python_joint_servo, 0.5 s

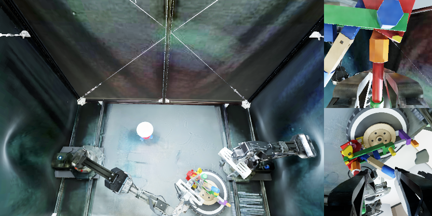R joints 6 -42 30 16 91 150, -82 -295 269, -28 14 -95, -76 -63 13, 42. L joints -27 58 -54 84 78 89, -98 -186 211, 77 -62 -12, 63 78 4, 13. Camera -213 27 1238, 44 -1 -90, 1 -100 2
right.servo_j([0.098, -0.741, 0.517, 0.272, 1.592, 2.619])
right.gripper.move(0.042)
left.servo_j([-0.468, 1.021, -0.935, 1.464, 1.359, 1.555])
left.gripper.move(0.013)

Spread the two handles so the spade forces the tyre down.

left.servo_j([-0.475, 1.016, -0.931, 1.454, 1.355, 1.570])
left.gripper.move(0.000)
